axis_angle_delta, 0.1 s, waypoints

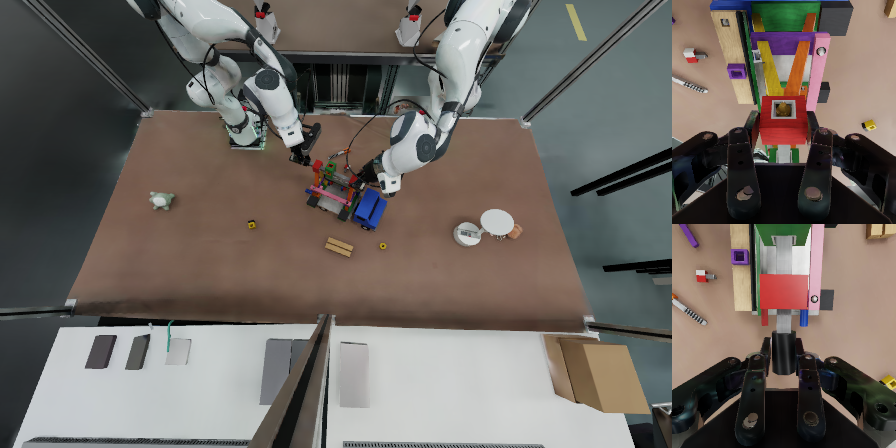R 344 -113 284, 6 17 -98, 91 -41 -2, 24. L 439 96 290, -20 -44 -87, 91 -42 0, 41. Camera 877 25 1053, -31 0 -95, -2 100 0

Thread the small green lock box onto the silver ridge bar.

right position: 0.3 0.8 -0.2; rotation: 0.70 0.69 -0.19 2.8; gripper: 0.0
left position: 0.0 0.0 0.0; rotation: -0.73 -0.17 0.66 0.5; gripper: 0.1
